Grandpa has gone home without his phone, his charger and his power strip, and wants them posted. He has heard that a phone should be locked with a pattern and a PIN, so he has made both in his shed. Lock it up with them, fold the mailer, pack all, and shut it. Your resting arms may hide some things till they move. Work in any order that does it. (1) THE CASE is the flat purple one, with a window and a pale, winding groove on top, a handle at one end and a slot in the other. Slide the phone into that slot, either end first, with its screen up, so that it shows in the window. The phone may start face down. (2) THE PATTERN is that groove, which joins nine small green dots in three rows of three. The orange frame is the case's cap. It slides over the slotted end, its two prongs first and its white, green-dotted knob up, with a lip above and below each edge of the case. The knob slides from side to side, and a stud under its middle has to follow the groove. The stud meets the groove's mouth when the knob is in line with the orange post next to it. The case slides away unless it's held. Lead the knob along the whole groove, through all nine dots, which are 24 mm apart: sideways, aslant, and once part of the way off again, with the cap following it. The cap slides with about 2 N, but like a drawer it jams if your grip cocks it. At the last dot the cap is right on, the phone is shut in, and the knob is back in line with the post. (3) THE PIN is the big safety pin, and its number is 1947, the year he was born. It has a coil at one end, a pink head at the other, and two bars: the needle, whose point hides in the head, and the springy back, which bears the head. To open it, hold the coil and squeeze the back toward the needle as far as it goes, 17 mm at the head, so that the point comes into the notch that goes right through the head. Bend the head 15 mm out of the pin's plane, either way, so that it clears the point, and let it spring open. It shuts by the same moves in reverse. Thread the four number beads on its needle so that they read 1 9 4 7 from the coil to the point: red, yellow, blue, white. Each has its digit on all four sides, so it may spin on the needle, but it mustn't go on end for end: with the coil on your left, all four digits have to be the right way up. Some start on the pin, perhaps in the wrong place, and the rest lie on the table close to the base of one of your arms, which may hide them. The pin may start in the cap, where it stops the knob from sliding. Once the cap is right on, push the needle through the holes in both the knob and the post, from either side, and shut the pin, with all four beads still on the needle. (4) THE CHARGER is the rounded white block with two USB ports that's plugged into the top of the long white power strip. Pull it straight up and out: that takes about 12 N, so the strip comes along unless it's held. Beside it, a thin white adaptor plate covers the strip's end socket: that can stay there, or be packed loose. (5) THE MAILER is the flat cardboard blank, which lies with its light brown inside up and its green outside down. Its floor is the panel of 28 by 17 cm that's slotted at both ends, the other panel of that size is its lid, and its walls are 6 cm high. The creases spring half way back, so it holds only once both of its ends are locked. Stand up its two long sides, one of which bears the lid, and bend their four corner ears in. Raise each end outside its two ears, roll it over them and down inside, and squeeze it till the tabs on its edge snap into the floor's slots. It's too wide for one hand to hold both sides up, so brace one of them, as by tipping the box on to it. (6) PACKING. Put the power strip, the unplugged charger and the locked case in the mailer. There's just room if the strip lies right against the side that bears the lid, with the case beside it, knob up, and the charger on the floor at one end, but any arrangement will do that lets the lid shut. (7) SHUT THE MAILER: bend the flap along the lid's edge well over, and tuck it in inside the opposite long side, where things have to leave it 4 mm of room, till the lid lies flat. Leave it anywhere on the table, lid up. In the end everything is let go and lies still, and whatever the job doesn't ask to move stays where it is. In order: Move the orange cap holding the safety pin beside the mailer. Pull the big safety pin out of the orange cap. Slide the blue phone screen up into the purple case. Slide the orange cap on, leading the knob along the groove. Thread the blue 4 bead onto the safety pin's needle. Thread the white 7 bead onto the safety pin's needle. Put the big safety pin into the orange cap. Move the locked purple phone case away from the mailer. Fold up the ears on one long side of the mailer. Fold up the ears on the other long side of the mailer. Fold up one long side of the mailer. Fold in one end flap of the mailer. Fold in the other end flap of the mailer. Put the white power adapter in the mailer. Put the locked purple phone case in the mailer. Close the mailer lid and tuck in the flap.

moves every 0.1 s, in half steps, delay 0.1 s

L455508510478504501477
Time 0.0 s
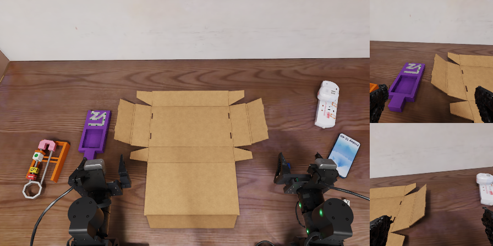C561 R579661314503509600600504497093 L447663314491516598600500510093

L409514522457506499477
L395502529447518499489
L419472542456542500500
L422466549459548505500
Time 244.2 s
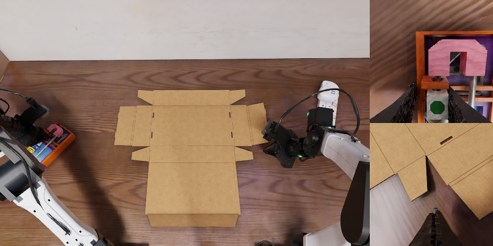C561 R566693330449581529552501586000 L381697348519595525582499443030

R502504493 L493500500503496498490
R502504496 L493504500503496498490
L493508498
L493508498
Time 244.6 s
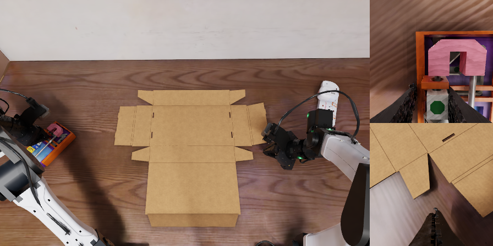C561 R566693329449581529552501586000 L381698348519595526582499443030

L494506495499496496490
L494506495499496496490
L494506495
L494506495
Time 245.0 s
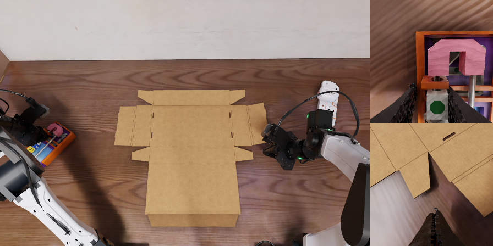C561 R567694329450581529552501586000 L381698348519595526582499443030

L494506495
L494506495
L495506496
L496504498499498498514
L500500500500500500510
L499500498500500500508
L498500497
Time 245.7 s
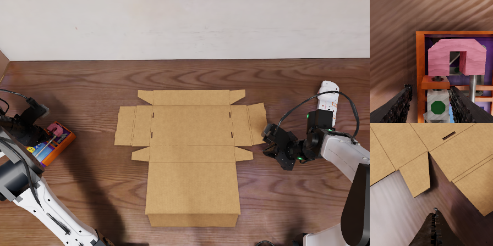C561 R567694329450581529551501586000 L381698348519595526582499443040

L493480490
L488460484
L509438481
L523414488505498504500
L548408487508498504500
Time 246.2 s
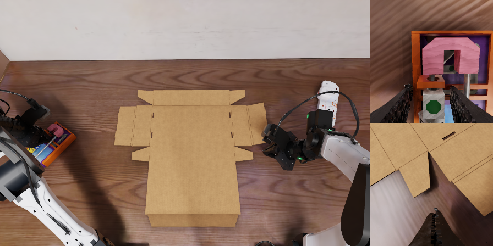C561 R567694329450581529551501586000 L383697346521595524582496442040

L566406489508498504500
L579418497510500503500
L585440495510504497500
L583454492511506495500
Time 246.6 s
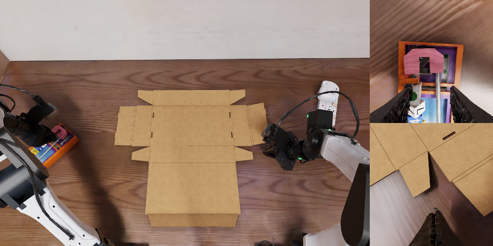C561 R567694329450581529551501586000 L396688343522595523579497439040

L581460488514508492500
L583464489517512490500
L586466489519516489500
L587468491521518487500
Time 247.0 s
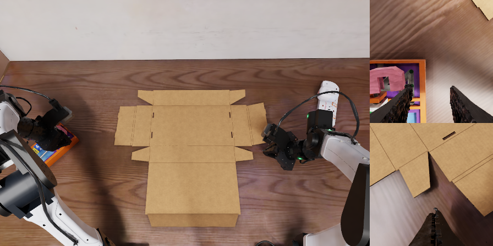C561 R567694329450581529551501586000 L409688339528593523575494434040

L589470490522520486500
L591470488522522486500
L589470490522522486500
L590470491522522486500
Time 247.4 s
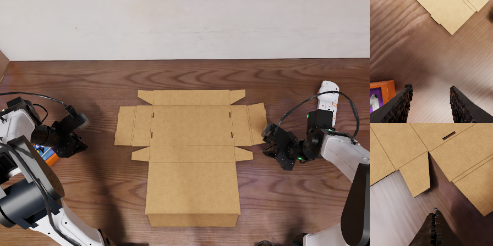C561 R567694329450581529551501586000 L423689335536590524566493425040

L592472490524522485500
L591472488524522485500
L585480490521520485500
L574484496518516487500
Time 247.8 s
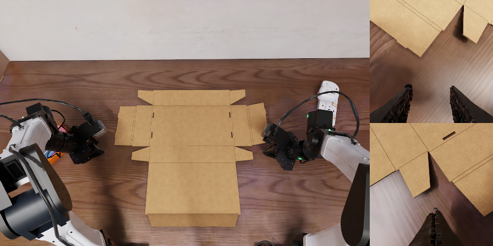C561 R567694329450581529551501586000 L438690331545586525556494417040

L563488498516512488500
L550486501515508489500
L535488504511504492500
L526490508511500495500
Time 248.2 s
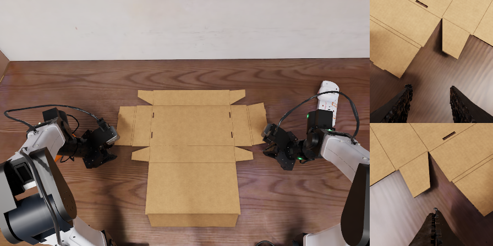C561 R567694329450581529551501586000 L446693329549584524550495414040

L521490509508498494500
L519490506507496492500
L516488508508496494500
L516490508505496494500
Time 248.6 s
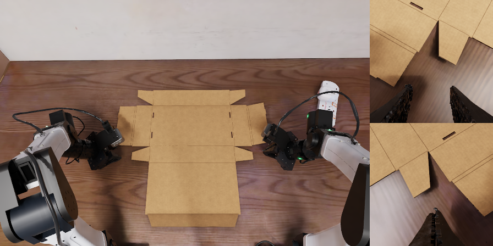C561 R567694329450581529551501586000 L448696329549583525549497413040

L516488508505496494500
L514490509505496494500
L512488506505496494500
L509484506504496495500
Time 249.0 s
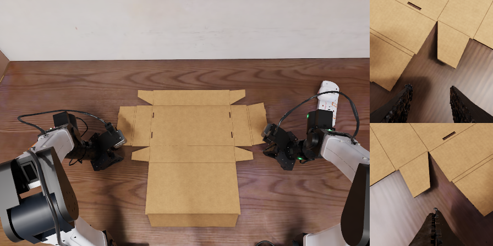C561 R567694329450581529551501586000 L449697329549583525549498413040

L508480507504496495500
L507480510505496494500
L504480509505496494500
L504480509505496494500
L506480508504496495500
L506480508504496495500
L504480509505496494500
L504480509505496494500
L504480509505496494500
L504480509505496494500
L504480509505496494500
L504480509505496494500
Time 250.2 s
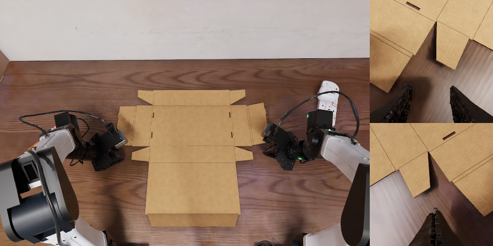C561 R567694329450581529551501586000 L450697329550583525549497413040

L503480508504496495500
L500482507
L499486506
L499488506
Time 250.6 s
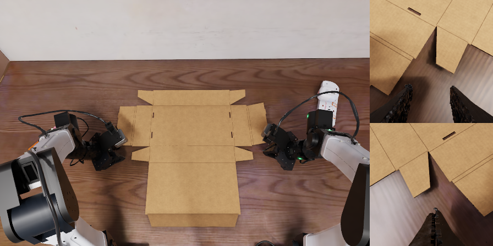C561 R567694329450581529551501586000 L450696330551582526550496414040

L496488505
L496488505
L496488505
L496490505
L496490505
L498490504
L498490504
R496514501 L502506503503500500461
R492526503 L506518501503500500461
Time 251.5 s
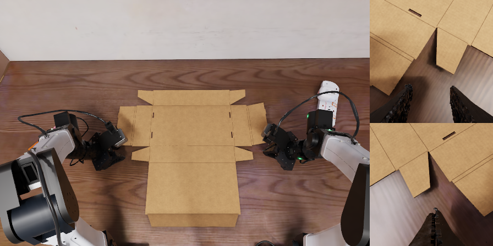C561 R567694330450581531551499586000 L450696330551582527550497414014

R493528498 L506522498501500502487
R490534493494500502500 L511526492
R487538492491500501500 L512526493
R486538491490500503500 L511528492
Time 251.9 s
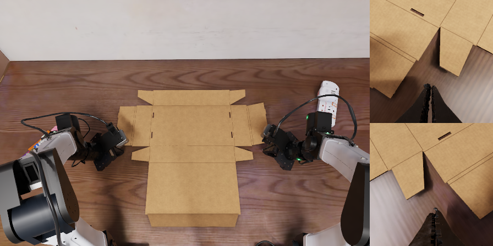C561 R567696331451580533551496586000 L451698331550581530550501414000

R486532491490502503500 L510528490493500498500
R487530492491502501500 L510530490493500498500
R486530491491502501500 L513532491492500499500
R485532489488502501500 L515532489492500499500
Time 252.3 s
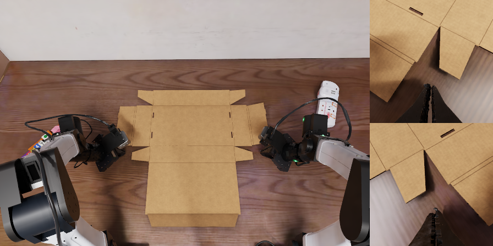C561 R565699331450580534551496586000 L452700331550581530550501414000

R487530489488502501500 L515528489492500499500
R490526493490502500500 L509524489492500499500
R492522493491502501500 L506522491493500500500
R493520490491502501500 L503520490493500500500
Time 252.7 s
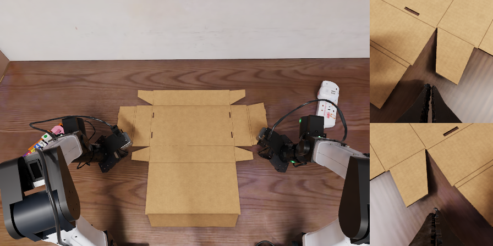C561 R565700331450580533551496586000 L453701331551581530550501414000

R493518490491500501500 L503520490493500500500
R494518492491500501500 L503520490493500500500
R494516492491500501500 L503520490493500500500
R494516492491500501500 L503520490493500500500
R495514494493500500500 L503520490493500500500
R495516494493500500500 L503520490493500500500
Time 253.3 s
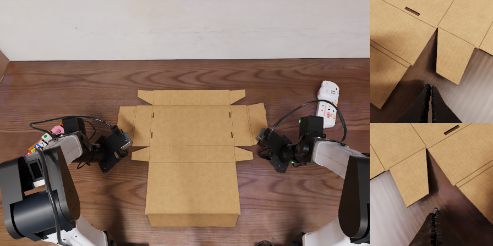C561 R564701330450580533551497586000 L453702331551581530551500414000

R495516494493500500500 L501514492
R494514492491500501500 L499508496
R494516492491500501500 L499504498
R495514494493500500500 L499504498
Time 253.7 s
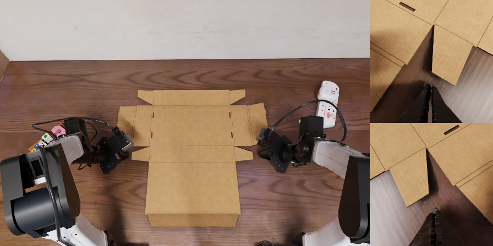C561 R564701330450580533551497586000 L454703330551581528551498414000

R495514494493500500500 L499504498
R495516494493500500500 L497504500
R494514492493500500500 L497504500
R494516492491500501500 L497504500
R494516492491500501500 L497504500
R495514494493500500500 L497504500
R495514494493500500500 L497502500
R494514492493500500500
R495514494493500500500
R494514492493500500500
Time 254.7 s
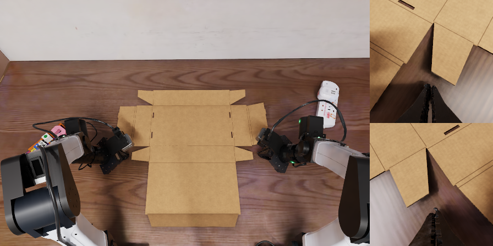C561 R564701330450580533551497586000 L454704330550582528551498414000

R495514494493500500500
R495514494493500500500
R481518494491500501500 L513500501
R468520494493500500500 L527500500
R457520492491502501500 L536498499
R456520487488504501500 L538494495
R459508491488504501500 L537488493
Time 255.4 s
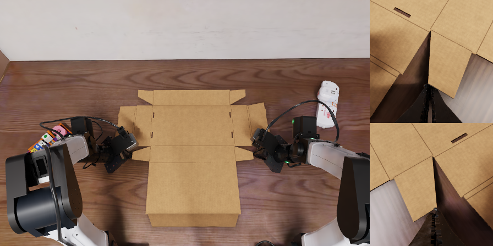C561 R560702331451581533551496586000 L458704331550582528550499413000

R456498490490502503500 L539482492
R458488493492504503500 L535474497
R460480497497504502500 L531468502
R462476498 L531462505
